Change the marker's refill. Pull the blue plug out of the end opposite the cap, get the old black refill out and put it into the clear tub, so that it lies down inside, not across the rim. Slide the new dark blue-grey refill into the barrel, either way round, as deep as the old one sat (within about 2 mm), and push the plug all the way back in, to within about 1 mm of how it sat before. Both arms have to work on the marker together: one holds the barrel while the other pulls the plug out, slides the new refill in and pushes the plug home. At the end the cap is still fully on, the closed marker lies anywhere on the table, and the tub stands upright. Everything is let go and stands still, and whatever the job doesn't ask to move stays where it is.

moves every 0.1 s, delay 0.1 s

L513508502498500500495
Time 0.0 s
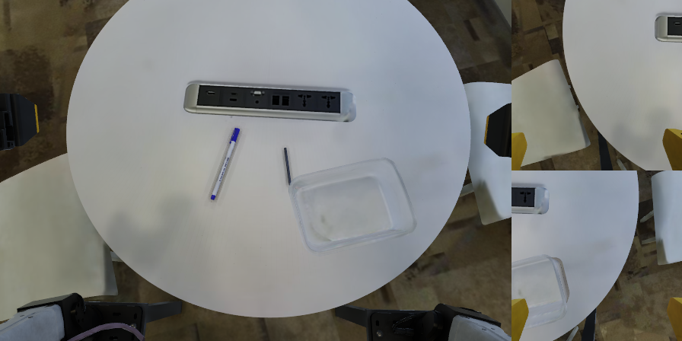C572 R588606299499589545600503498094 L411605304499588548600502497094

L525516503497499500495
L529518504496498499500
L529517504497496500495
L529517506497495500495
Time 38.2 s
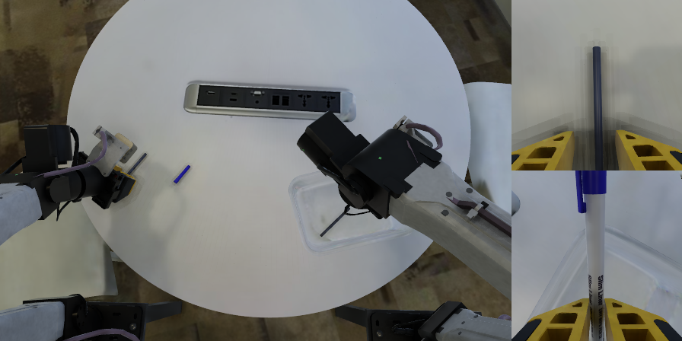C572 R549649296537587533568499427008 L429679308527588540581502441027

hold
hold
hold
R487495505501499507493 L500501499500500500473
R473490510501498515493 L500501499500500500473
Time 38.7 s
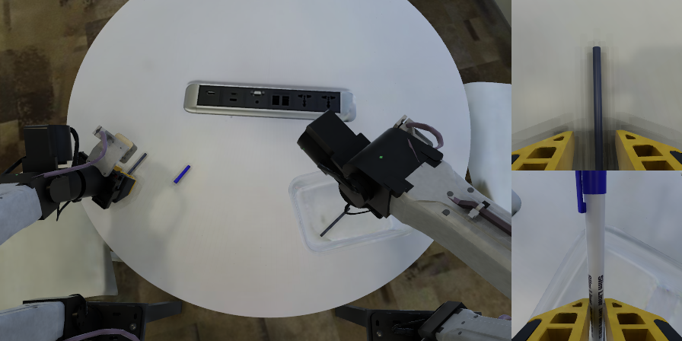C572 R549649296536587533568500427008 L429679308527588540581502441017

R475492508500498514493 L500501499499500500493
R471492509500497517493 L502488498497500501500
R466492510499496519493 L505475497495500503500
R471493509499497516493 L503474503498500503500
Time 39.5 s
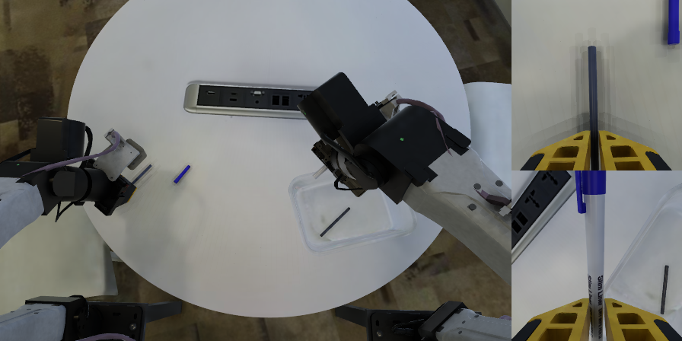C572 R532640304502593538567527430008 L434674301523594526579497438004

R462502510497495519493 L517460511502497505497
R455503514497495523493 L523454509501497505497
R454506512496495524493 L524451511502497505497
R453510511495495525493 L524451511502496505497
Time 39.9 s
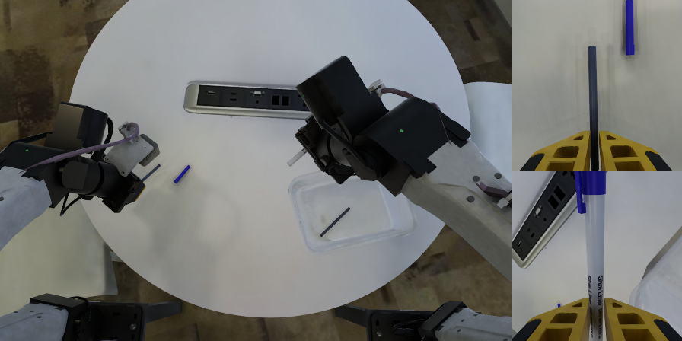C572 R521638309481590540562542434008 L441665298518597518578498437004

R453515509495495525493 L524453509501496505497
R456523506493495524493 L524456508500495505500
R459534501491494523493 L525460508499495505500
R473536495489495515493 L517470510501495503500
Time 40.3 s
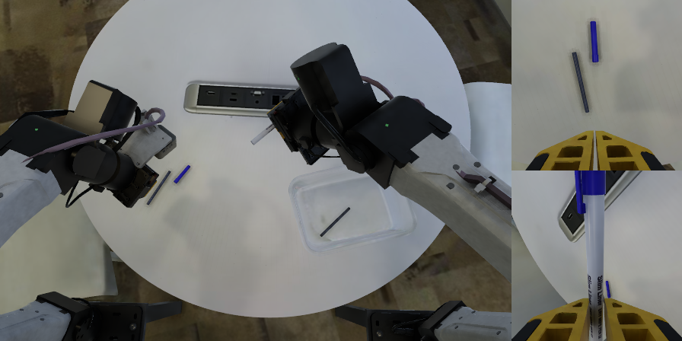C572 R506636317454577544550563441008 L449653296511599513577500436000

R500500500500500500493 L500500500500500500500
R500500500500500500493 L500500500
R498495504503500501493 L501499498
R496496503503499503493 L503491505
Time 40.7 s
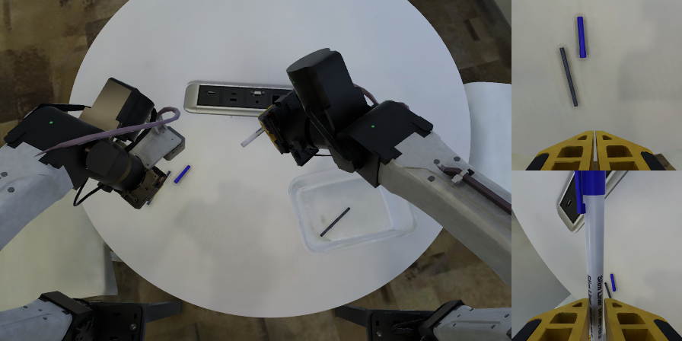C572 R503639317449576540547564440008 L451653295508599509578499437000

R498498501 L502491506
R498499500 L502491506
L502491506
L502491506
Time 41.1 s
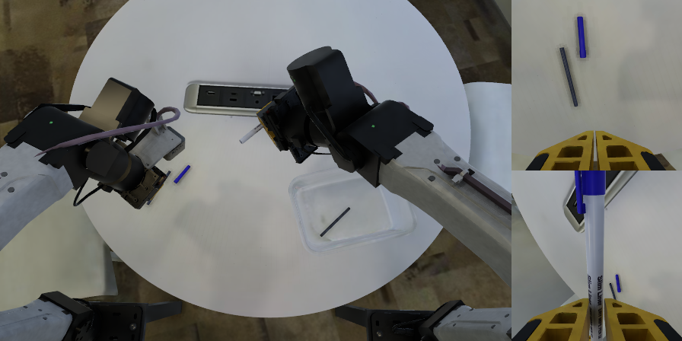C572 R502639318448575542547566441008 L451653295508599509578499437000

L502491507
R500501498 L502491507
R500502498 L502493505
R500502498 L501496502
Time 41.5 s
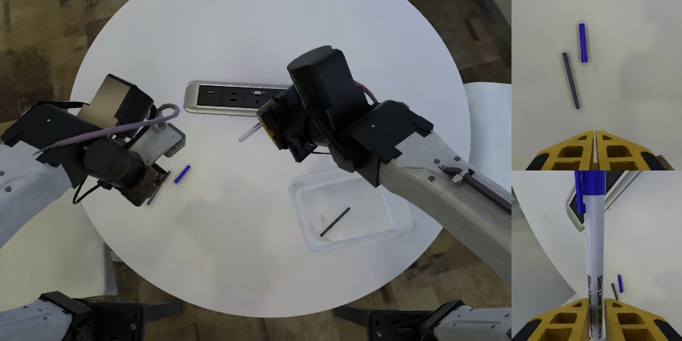C572 R502638318447574542546566441008 L452651296509599511577500436000

R500502498 L500498501
R501503497
R501503498
R500502498
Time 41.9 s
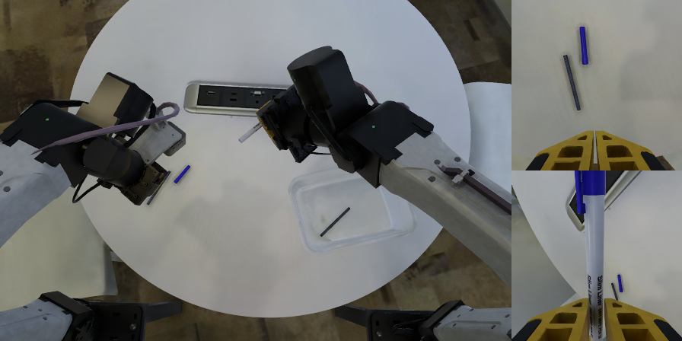C572 R502638318447574542546566441008 L452651296509599511577500436000

hold
hold
L495511498506496497514
L489523497511493494510
L481536491513490492517
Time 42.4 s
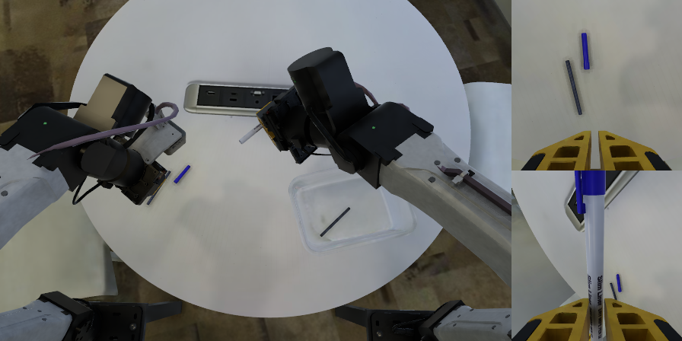C572 R502639318447574542547566441008 L452651297512598517577502436008

L477543487511489492509
L479546486510489491515
L481544486509490491511
L487534487504492494505
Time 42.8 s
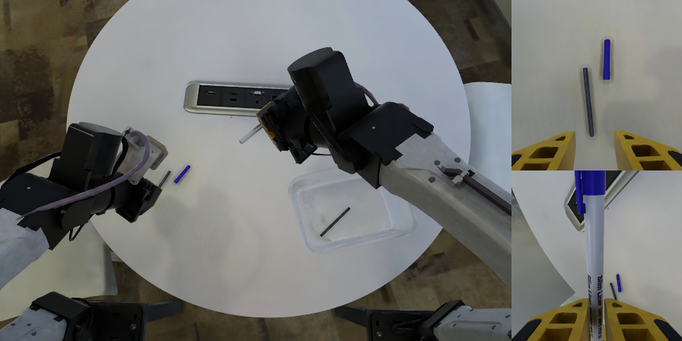C572 R502639318447574542547566441008 L446661297520590539583505445028

L492532490499495497500
L497530495498496498500
L496532494497497499500
L495532491494497500500
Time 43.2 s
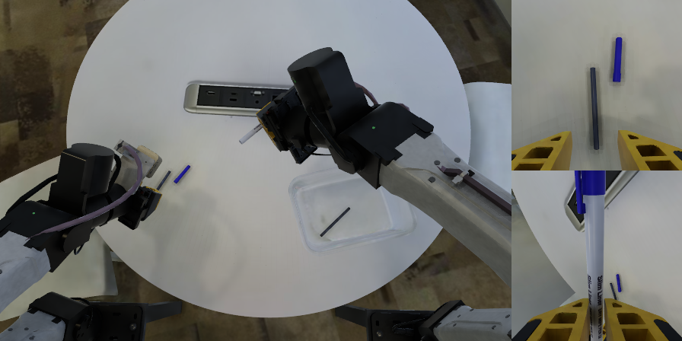C572 R502639318447574542547566441008 L445667297523586546585505448030

L495529491494497500500
L496526492495497500500
L496525492495497500500
L496524491494498501500
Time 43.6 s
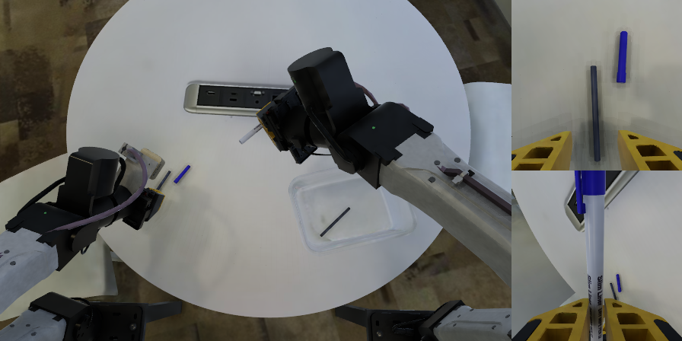C572 R502639318447574542547566441008 L445672298523586546586505449030

L496523490494498501500
L496523490495498500500
L496522490495498500500
L496520489495498501500
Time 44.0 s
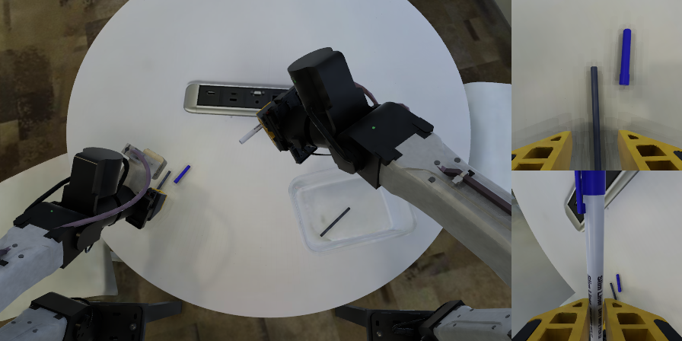C572 R502639318447574542547566441008 L445674299523586546586504449030

L496518489495498501500
L495516489495497500500
L495516489495497501500
L495516489495498501500
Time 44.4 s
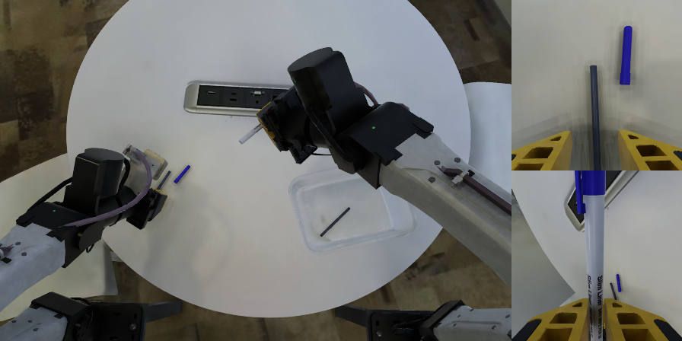C572 R502639318447574542547566441008 L445675299523586546586504449030

L495516489495498501500
L496512491496498501500
L498506495
L499502499
